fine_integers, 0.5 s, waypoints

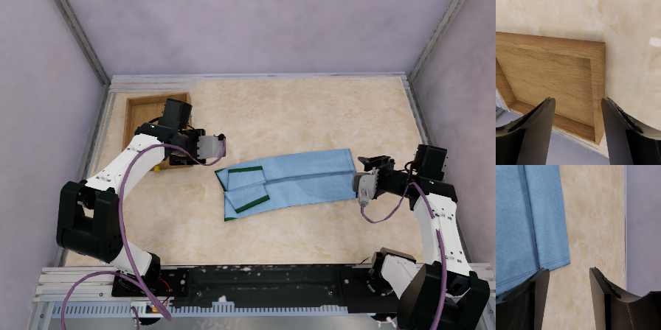R 269 -263 157, 55 69 -47, 66 -2 75, 39. L 354 227 125, 44 -18 -88, -90 -1 -44, 45. Camera -181 21 949, 50 2 -86, 0 -100 -2
26888,-26311,15692,15318,21502,15875,3895,35376,22662,12473,-19973,20632,-6632,4454

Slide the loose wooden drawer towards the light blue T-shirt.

26888,-26311,15693,15317,21501,15875,3998,35083,32147,10282,-22809,21456,-2584,4460
